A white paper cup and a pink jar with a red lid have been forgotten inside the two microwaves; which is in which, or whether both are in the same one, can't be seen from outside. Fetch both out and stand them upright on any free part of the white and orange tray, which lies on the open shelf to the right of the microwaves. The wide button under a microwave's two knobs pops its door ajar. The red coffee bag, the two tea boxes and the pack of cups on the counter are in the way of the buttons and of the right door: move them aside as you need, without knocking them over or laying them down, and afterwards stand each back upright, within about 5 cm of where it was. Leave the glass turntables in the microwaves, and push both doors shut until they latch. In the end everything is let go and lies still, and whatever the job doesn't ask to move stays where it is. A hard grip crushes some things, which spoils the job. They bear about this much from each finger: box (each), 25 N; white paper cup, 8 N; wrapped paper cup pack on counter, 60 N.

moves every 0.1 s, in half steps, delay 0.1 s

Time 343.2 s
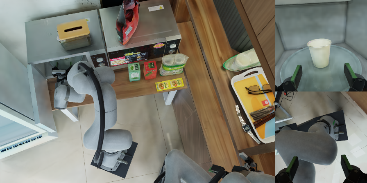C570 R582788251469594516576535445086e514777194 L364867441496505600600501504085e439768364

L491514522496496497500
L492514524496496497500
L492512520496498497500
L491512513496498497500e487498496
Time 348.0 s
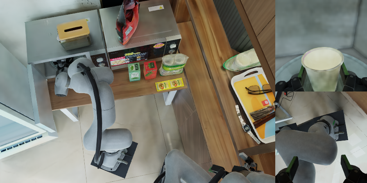C570 R582788251469594516576535445086e514777194 L362870464495507600600500505067e435774366

L503494496
L503494496
L503494496
L503494496
L503490496
L503484496
L503474496
L503464496e496464479
L504464494e497462477
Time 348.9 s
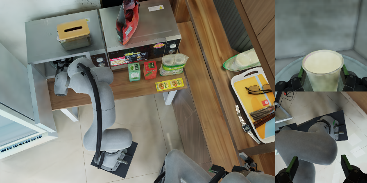C570 R582788251469594516576535445086e514777194 L361868464495506600600500505067e435773366

L507464492
L511474486
L512486478
L513496460
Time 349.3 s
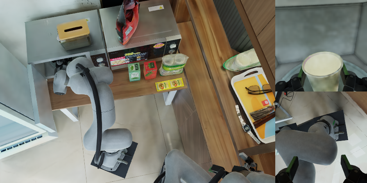C570 R582788251469594516576535445086e514777194 L361863465494506600600500506067e435769364

L513500442
L514498421
L518490406
L520480398
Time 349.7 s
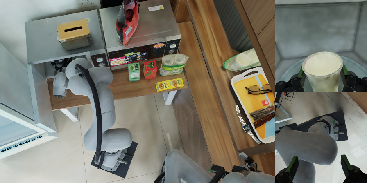C570 R582788251469594516576535445086e514777194 L360864458493508599600499507067e435766362

L523472394
L526468395504504503500
L527468394504504503500
L527472394504504503500
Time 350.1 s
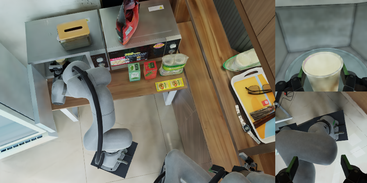C570 R582788251469594516576535445086e514777194 L360863445493509599600499507067e434761358

L529476393504506503500e507464470
L527478394504506503500e508470476
L527480394504506503500
L531484401504506503500
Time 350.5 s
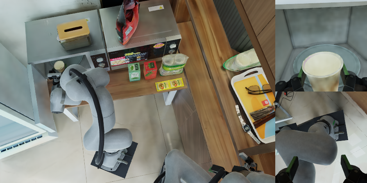C570 R582788251469594516576535445086e514777194 L360861430493509599600499508067e434757354

L532482412504506503500
L529482429504506503500e514488493
L528480441504504503500e520494499
L528484452504506503500
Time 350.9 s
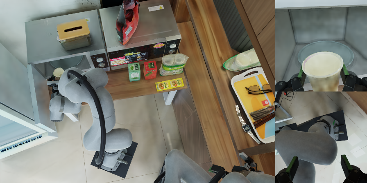C570 R582788251469594516576535445086e514777194 L361860417492509599600499508067e433755352

L529488461504506503500
L526492467502506504500
L521492471502506504500e522514520
L520492477502508504500e526518525
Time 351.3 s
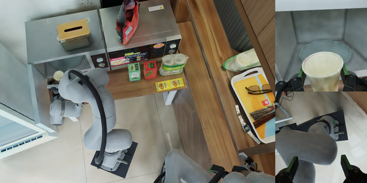C570 R582788251469594516576535445086e514777194 L362859412492508599600499508067e435754352

L521494480502508504500
L520500481501508502500
L517500480500506500500
L516498483e528528533
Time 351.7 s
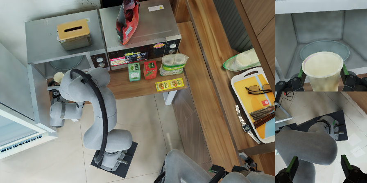C570 R582788251469594516576535445086e514777194 L363858409492508599600500508067e436755353

L516496487500506500500e529526530
L517498494500506500500
L514500497
L511498499
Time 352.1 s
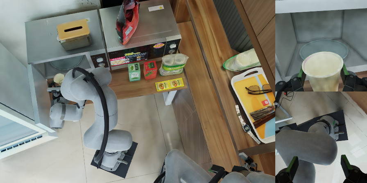C570 R582788251469594516576535445086e514777194 L364858407493508599600500507067e438756355

L508494498
L506496499
L504498500
hold
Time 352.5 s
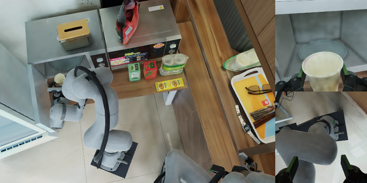C570 R582788251469594516576535445086e514777194 L365858407494508600600500506067e440758356

hold
hold
hold
hold
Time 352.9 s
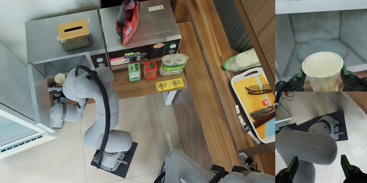C570 R582788251469594516576535445086e514777194 L365858407495508600600500505067e440759357

L508492503502502499500
L516486505500506500500
L538470512500512500500
L556456519498518501500e549472482
L574442523497522499500e562460471
L584434525497524499500
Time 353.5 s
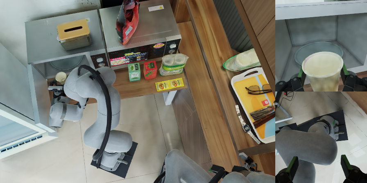C570 R582788251469594516576535445086e514777194 L369854409500508600600501500067e444757357

L591428526496528497500
L590424524496530497500
L588418523496530497500
L586414524495532498500
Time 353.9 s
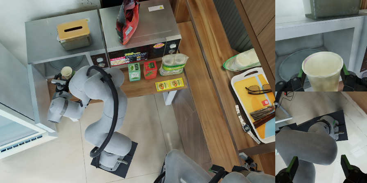C570 R582788251469594516576535445086e514777194 L382843414515509598599501485067e455752352

L587410526494534496500
L588408527492536497500
L584400529492540497500
L581394531490544498500
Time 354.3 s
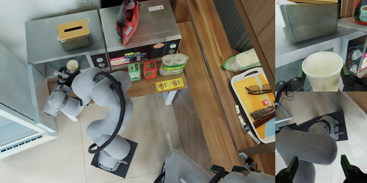C570 R582788251469594516576535445086e514777194 L395829418533510594595500467067e464746344

L576382531492548497500
L573376528492552497500e495470451
L566372525492554497500e475468454
L561368523492556497500
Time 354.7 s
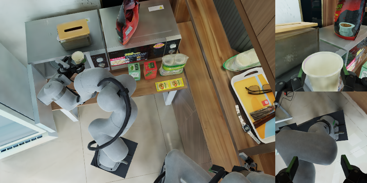C570 R582788251469594516576535445086e514777194 L409811423554511583584497446067e470743338

L552362519495556494500
L546358515495556494500
L538356510496556493500
L532356506497556495500
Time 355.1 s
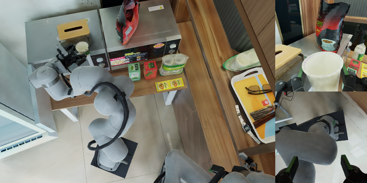C570 R582788251469594516576535445086e514777194 L420792426575512565566493425067e466741334

L530354501499558494500e383468454
L528350497499558494500e383476463
L529342490502558495500
L529334481502558495500
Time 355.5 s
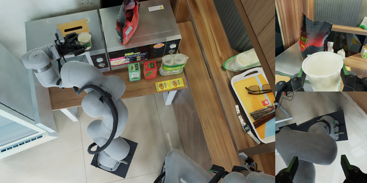C570 R582788251469594516576535445086e514777194 L427774428591508542542488410067e455738333

L534340474502556499500
L539350476502554499500
L549362477502552499500
L555376477503550501500
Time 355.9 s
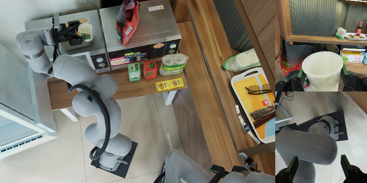C570 R582788251469594516576535445086e514777194 L435750424599501514514488402067e446739334

L560398477502544504500e471514519
L561412474502538504500e479508508
L561424469504530503500
L562428462505524502500
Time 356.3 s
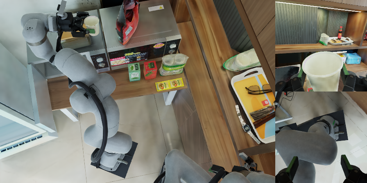C570 R582788251469594516576535445086e514777194 L446735421600498490490488401067e444741337

L562432460505520502500
L568436457507516501500
L576442455507512501500
L578450454505510502500
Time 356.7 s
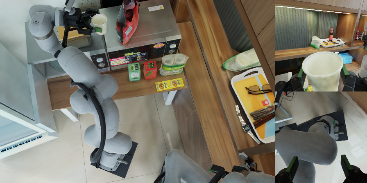C570 R582788251469594516576535445086e514777194 L457728416598498478478489403067e446740335

L581458457504506500500
L582464459504502498500
L582470459504500498500
L583474456505500497500
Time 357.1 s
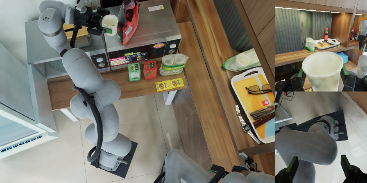C570 R582788251469594516576535445086e514777194 L470723411596500471471490405067e448736328

L584478453507498496500
L581482452507498496500
L583488451510496497500
L583490451511496499500
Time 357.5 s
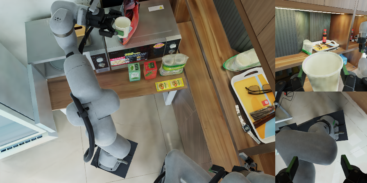C570 R582788251469594516576535445086e514777194 L483721406595500469469489406067e446733317

L583494451511494499500
L583496451511494499500
L583500451512494501500
L582504454513494500500
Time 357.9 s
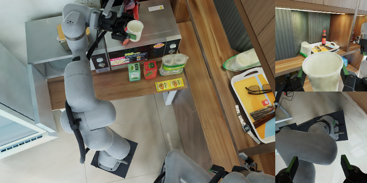C570 R582788251469594516576535445086e514777194 L497721401595500468468490406067e442731307

L581506457514492502500
L582508459514490502500
L580510459513490504500
L579510458513490504500
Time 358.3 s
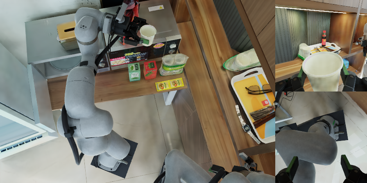C570 R582788251469594516576535445086e514777194 L511722395595500468468491406067e439731300

L580512459514490506500
L579512462516488505500
L580514464516488505500
L580516464516488505500
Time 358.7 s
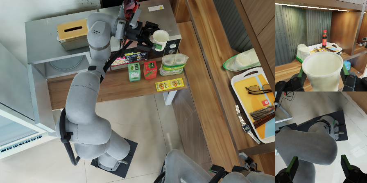C570 R582788251469594516576535445086e514777194 L525724390595501469469491405067e438731294

L579516465516488505500
L579514467516488505500
L579512469515488504500
L579510471514488502500
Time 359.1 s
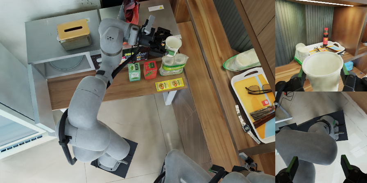C570 R582788251469594516576535445086e514777194 L539728384595505470471491405067e438731291

L580508473514486502500
L581508475516486501500
L580508476516486501500
L580508476516488501500
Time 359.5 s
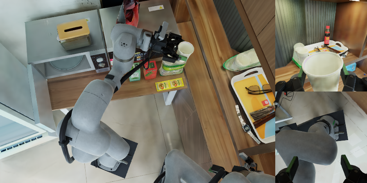C570 R582788251469594516576535445086e514777194 L552731379596507473473491404067e439731289

L580508476514488502500
L579508478514488502500
L581508479516486501500
L583510483516486501500
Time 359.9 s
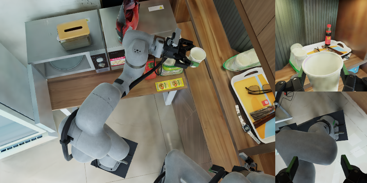C570 R582788251469594516576535445086e514777194 L565734374596509475475492403067e441731288

L584510484516488501500
L585512486514488502500
L586512488514488502500
L587510490514488502500
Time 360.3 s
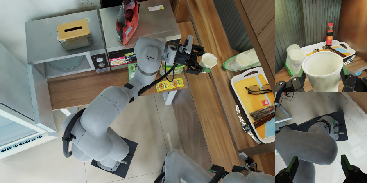C570 R582788251469594516576535445086e514777194 L578738369597511477478492403067e443730288

L589508489516488501500
L591504490516488501500
L593500493516488501500
L594498495516490501500
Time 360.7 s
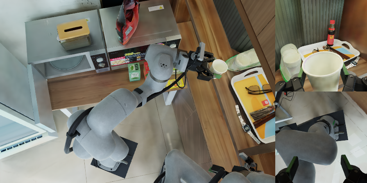C570 R582788251469594516576535445086e514777194 L591744364597513480481492402067e447730290

L597498496516490501500
L597498496515490499500
L598498495515490499500
L598498495515490499500
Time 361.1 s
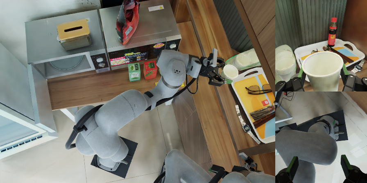C570 R582788251469594516576535445086e514777194 L604748359597516482483492402067e453730293

L596498499515490499500
L571488507516490496500
L565486510516490496500
L557482511516490496500
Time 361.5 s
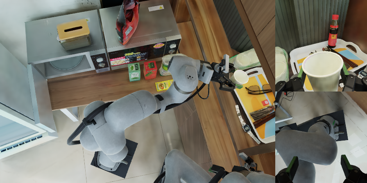C570 R582788251469594516576535445086e514777194 L615752355597518483484493401067e460730297

L555480511514492497500
L550478511514492497500
L545478513513492495500
L537476515513492495500
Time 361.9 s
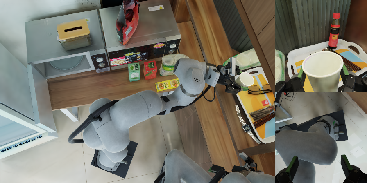C570 R582788251469594516576535445086e514777194 L622754353597519484485493401067e464730299

L532474515513492495500
L522472518515492495500
L522470518515492495500
L522472518513492495500
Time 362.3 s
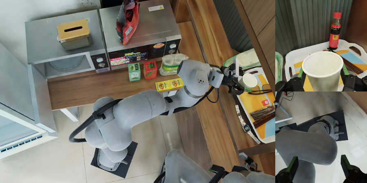C570 R582788251469594516576535445086e514777194 L626755352597519485486493401067e466731301

L523472515513492495500
L522472516513492495500
L518470518513492495500
L513468521513494495500
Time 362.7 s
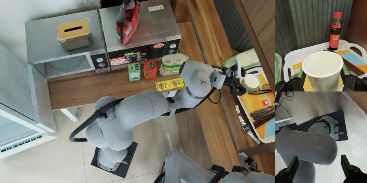C570 R582788251469594516576535445086e514777194 L628756351597519485486493401067e468731301

L509468522513494495500
L506468521513494495500
L506468521513494495500
L506472517512494496500
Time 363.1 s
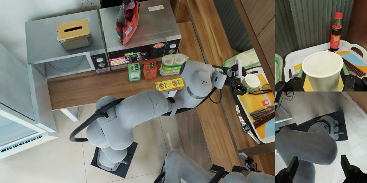C570 R582788251469594516576535445086e514777194 L628755352597519486487495401067e468731302

L504482512508496498500
L504494507506498499500
L500502504
L499504503
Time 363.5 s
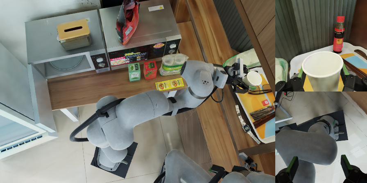C570 R582788251469594516576535445086e514777194 L629751354598517489489499401067e469731302

L498504501
L497500499
hold
hold
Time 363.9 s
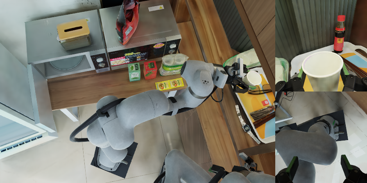C570 R582788251469594516576535445086e514777194 L629752354598518489489500401067e469731302

L504502496
L511504495
L526510489
L540516486
L554520482499498503500
L564522481
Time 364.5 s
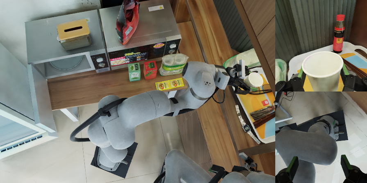C570 R582788251469594516576535445086e514777194 L632753352598518489489500401067e471732303

L570522478
L571524477
L572524479
L573522481503498501500
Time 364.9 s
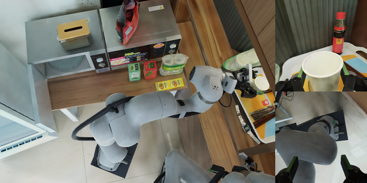C570 R582788251469594516576535445086e514777194 L640757349598519490490499401067e477734306

L573522481
L572520479
L574522478501498502500
L574522478
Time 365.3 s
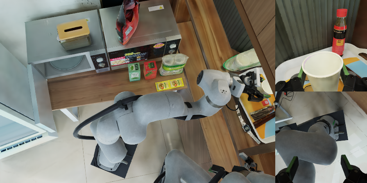C570 R582788251469594516576535445086e514777194 L649760346598520490490500400067e485737308

L574522478
L572522479
L563524482
L553526485
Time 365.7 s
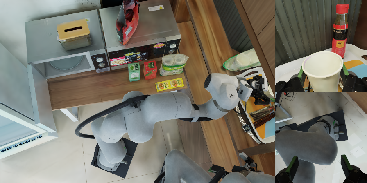C570 R582788251469594516576535445086e514777194 L657763343597521491490501400067e492741310

L538532490
L525538492
L517540494
L511536495
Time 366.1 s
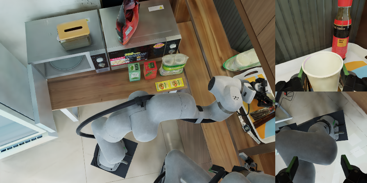C570 R582788251469594516576535445086e514777194 L663770342597521491490500400067e497745312

L508530494
L505520493
L505516493
L503514492
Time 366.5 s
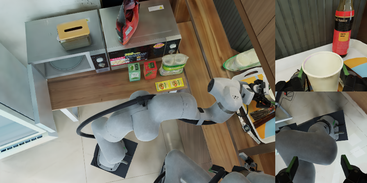C570 R582788251469594516576535445086e514777194 L663774342597521491491500400067e498746312

L503516492
L503516492
L503516492
L503514492
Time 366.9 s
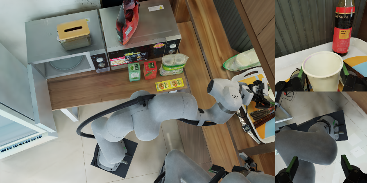C570 R582788251469594516576535445086e514777194 L664777342597521491491500400067e499746313

L501508493
L501504493
L501502493500500500519
L501502493500500500519
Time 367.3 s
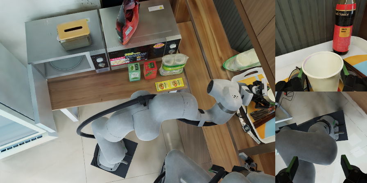C570 R582788251469594516576535445086e514777194 L664778342597521491491500400069e499746313

L501502493500500500515
L501502493500500500506
L501502493
L499502494
